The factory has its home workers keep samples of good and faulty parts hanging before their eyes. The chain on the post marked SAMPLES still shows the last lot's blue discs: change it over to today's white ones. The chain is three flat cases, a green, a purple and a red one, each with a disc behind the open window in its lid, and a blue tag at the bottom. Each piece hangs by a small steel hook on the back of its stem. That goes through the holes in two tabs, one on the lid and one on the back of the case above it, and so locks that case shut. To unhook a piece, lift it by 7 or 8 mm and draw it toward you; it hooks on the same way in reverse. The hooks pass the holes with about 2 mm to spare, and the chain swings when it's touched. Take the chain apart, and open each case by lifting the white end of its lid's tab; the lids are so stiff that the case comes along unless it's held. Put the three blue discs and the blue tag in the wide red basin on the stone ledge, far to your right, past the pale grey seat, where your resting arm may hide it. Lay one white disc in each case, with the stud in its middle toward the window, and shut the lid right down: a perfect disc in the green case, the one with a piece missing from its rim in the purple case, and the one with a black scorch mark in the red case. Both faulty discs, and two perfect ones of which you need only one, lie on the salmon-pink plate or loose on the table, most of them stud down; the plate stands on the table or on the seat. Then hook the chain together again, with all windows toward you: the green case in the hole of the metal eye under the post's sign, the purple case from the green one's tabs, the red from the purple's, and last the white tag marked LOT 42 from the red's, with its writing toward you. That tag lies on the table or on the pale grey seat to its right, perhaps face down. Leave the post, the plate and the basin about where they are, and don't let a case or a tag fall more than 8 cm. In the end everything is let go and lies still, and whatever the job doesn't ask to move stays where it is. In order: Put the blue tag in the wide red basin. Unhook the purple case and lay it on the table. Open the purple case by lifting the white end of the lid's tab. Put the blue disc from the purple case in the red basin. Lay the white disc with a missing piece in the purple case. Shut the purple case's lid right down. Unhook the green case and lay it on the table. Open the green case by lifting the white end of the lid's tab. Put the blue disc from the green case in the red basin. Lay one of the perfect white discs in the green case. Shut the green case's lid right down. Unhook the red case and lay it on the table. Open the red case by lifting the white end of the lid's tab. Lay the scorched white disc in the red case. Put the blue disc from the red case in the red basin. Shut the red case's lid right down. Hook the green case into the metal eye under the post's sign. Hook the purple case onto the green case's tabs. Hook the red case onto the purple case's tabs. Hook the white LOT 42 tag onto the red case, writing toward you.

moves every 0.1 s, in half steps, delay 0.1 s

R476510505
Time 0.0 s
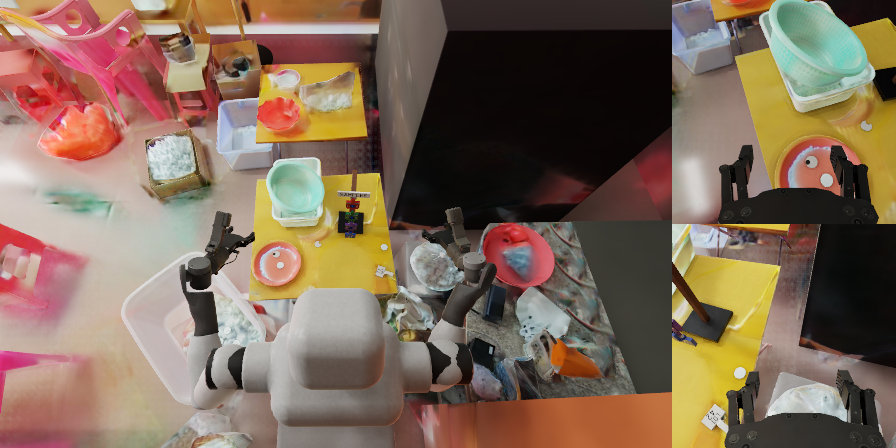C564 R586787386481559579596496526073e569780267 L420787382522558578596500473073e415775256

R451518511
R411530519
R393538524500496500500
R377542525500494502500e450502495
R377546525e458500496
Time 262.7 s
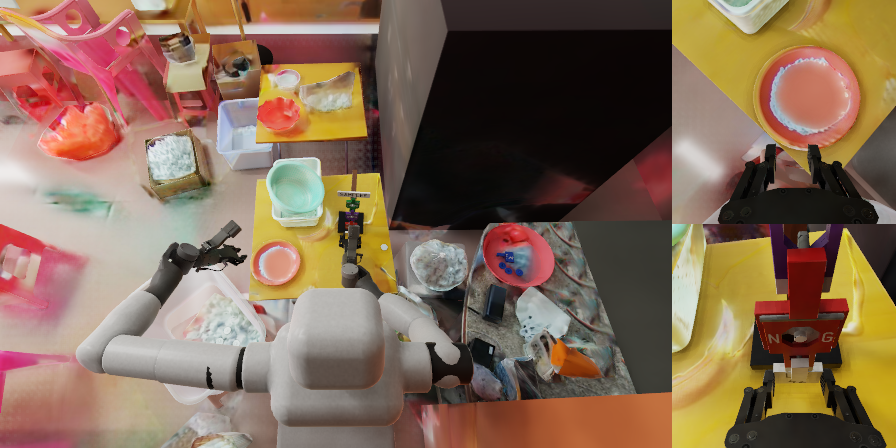C564 R515845406505550587600501494043e561774297 L416810370540582541572500430030e374717274

R500504496
R500502498500500498522
R500502498500500498522
R502502498500500500516
hold
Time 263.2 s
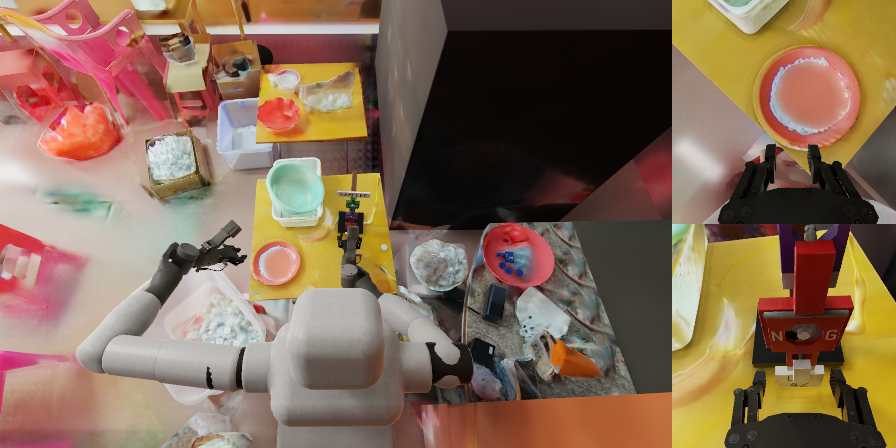C564 R514845406505549587600501494064e562774296 L416810370540582541572500430030e374717274

hold
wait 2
R501488474
R497474450
R499470448
R506468458500494500500
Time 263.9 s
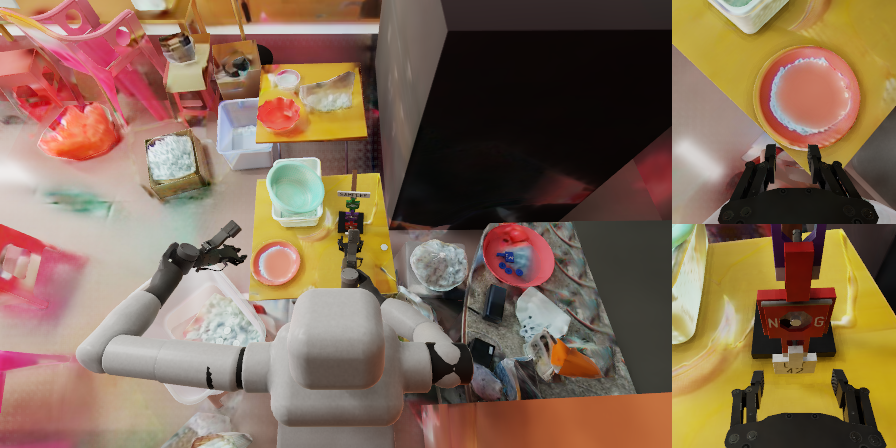C564 R515842400505549587600500494064e567775293 L416810370540582541572500430030e374717274

R528460468500484500500
R545454473500474500500
R563444476500468500500
R569436476500466500500
R545458487502480500500
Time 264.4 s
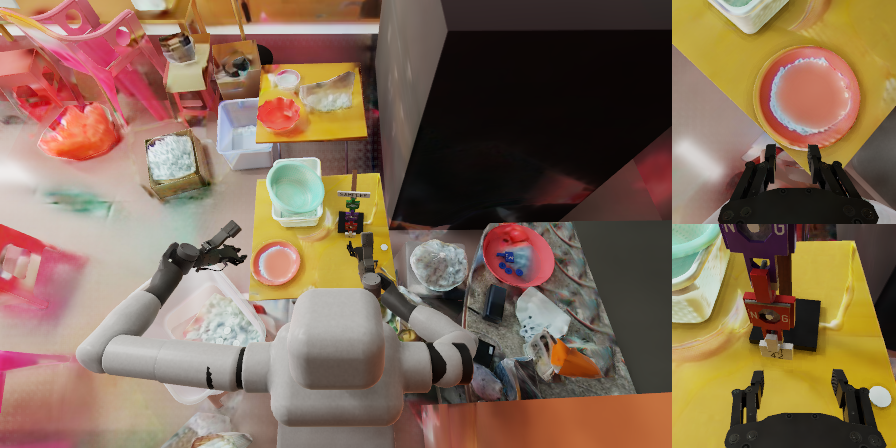C564 R527829392484550585598501518064e590771286 L416810370540582541572500430030e374717274

R514486497
R494500496
hold
hold
hold
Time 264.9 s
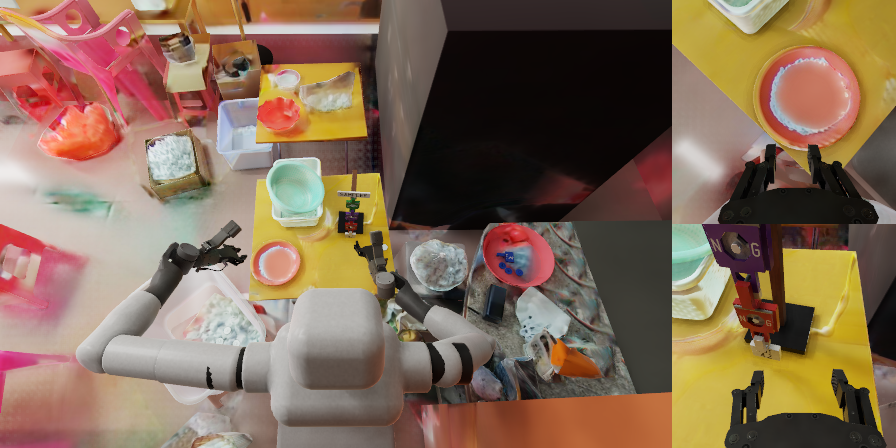C564 R529827391482549585598501520064e598767284 L416810370540582541572500430030e374717274

hold
hold
hold
hold
hold
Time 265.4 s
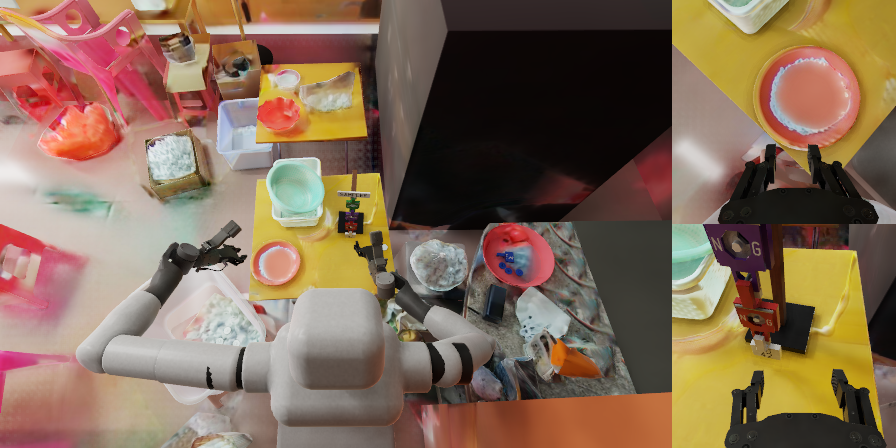C564 R529827391482549585598501520064e598767284 L416810370540582541572500430030e374717274

hold
hold
hold
hold
hold
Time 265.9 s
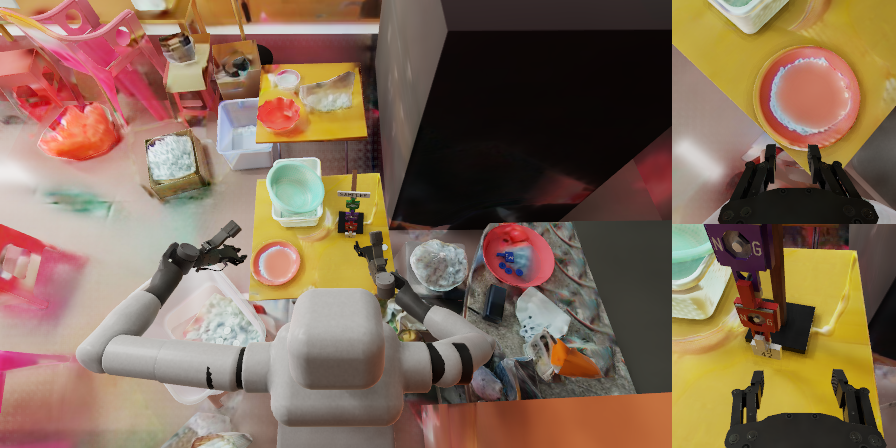C564 R529827391482549585598501521064e598767284 L416810370540582541572500430030e374717274

done
